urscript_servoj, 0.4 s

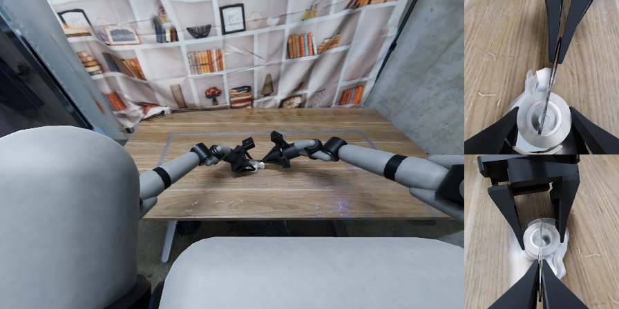R joints -36 45 -52 -84 27 -4 -51, 524 -76 57, 9 82 -57, 99 -10 0, 4. L joints -26 29 -44 -85 12 9 -49, 530 -24 22, 9 -81 -58, -99 -11 0, 47. Torso joints 709. Base. Camera 65 58 560, 70 1 -71, 0 -100 0
servoj([-0.6363, 0.7935, -0.9131, -1.4642, 0.4774, -0.0612, -0.8882]) # right
rq_move(245) # right
servoj([-0.4601, 0.5084, -0.7593, -1.4838, 0.2098, 0.1655, -0.8565]) # left
rq_move(122) # left
set_torso([0.709])
set_base([0.000, 0.000, 0.0000])

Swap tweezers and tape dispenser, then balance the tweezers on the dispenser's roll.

rq_move(255) # right
servoj([-0.4542, 0.4933, -0.7573, -1.4597, 0.1967, 0.1457, -0.8564]) # left
rq_move(248) # left
set_base([0.000, 0.000, 0.0002])
